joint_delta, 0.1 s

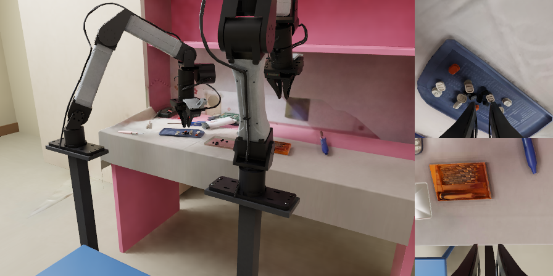R joints 6 69 71 -73 2 5, 247 -290 197, 32 -1 -95, 0 -100 1, 18. L joints -40 116 87 -62 -1 80, 291 72 46, 1 2 -100, -87 50 0, 14. Camera -660 -584 373, 81 49 -31, 51 -86 0

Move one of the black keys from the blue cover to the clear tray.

R500500500500500500499 L500503492506507506499
